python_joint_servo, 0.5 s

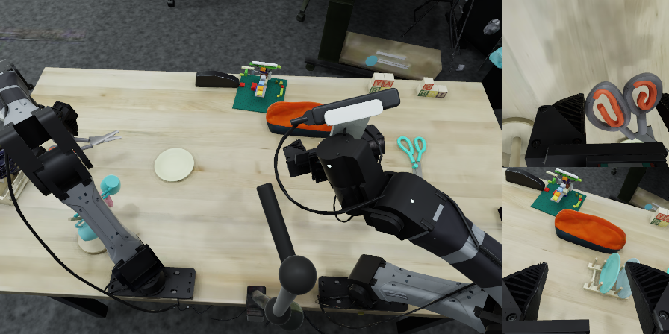R joints 57 45 57 -46 43 12, 238 -121 305, 90 14 -40, 23 -95 19, 92. L joints 44 119 109 -75 5 -31, 313 531 114, 12 1 -99, 96 -25 11, 84. Camera -196 0 869, 53 3 -85, 6 -100 0
right.servo_j([0.989, 0.781, 0.998, -0.799, 0.754, 0.213])
right.gripper.move(0.092)
left.servo_j([0.765, 2.069, 1.902, -1.313, 0.080, -0.543])
left.gripper.move(0.084)

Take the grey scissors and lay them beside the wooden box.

right.gripper.move(0.093)
left.servo_j([0.923, 2.119, 1.829, -1.227, 0.061, -0.568])
left.gripper.move(0.043)
